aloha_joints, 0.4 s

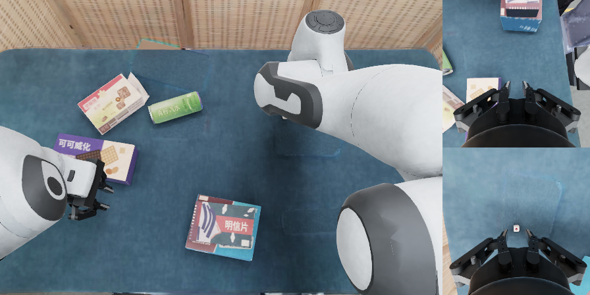R joints 10 30 0 -112 0 141 44, 611 -141 66, 0 -1 -100, -98 -20 0, 42. L joints 17 -17 -3 -168 -26 144 84, 303 294 104, -1 -26 -97, -100 5 0, 30. Camera 177 0 861, 35 4 -94, 11 -99 0
[0.296, -0.292, -0.057, -2.935, -0.459, 2.513, 1.469, 0.35, 0.182, 0.520, -0.002, -1.951, -0.008, 2.469, 0.769, 0.50]

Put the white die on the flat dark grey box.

[0.296, -0.292, -0.059, -2.936, -0.459, 2.513, 1.469, 0.35, 0.183, 0.549, -0.001, -1.948, -0.008, 2.496, 0.768, 0.50]
